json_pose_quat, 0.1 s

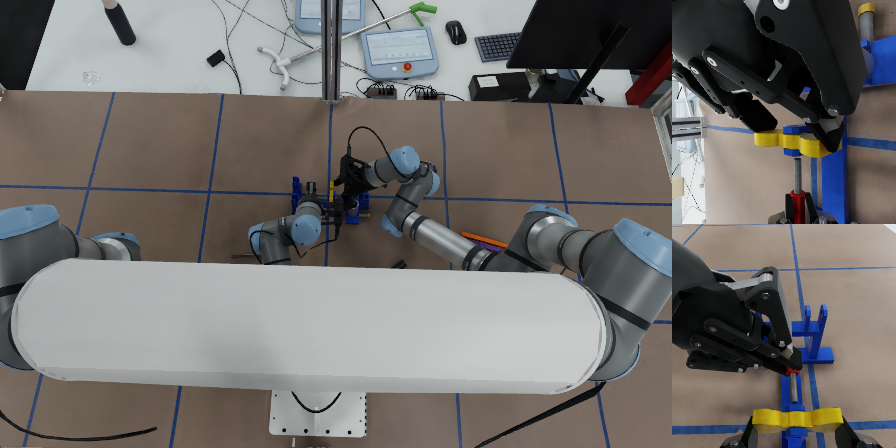R 567 -26 74, 2 65 -76, 100 -3 0, 72. L 562 41 80, 70 -1 -71, -71 2 -70, 14. Camera -153 -25 1505, 40 -1 -92, 2 -100 1
{"right": {"position": [0.567, -0.026, 0.074], "rotation": [0.241, -0.673, -0.653, -0.248], "gripper": 0.072}, "left": {"position": [0.562, 0.041, 0.080], "rotation": [0.269, -0.647, 0.661, -0.268], "gripper": 0.014}}

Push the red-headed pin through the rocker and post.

{"right": {"position": [0.567, -0.026, 0.072], "gripper": 0.032}, "left": {"position": [0.562, 0.036, 0.082], "rotation": [0.268, -0.647, 0.661, -0.269], "gripper": 0.000}}
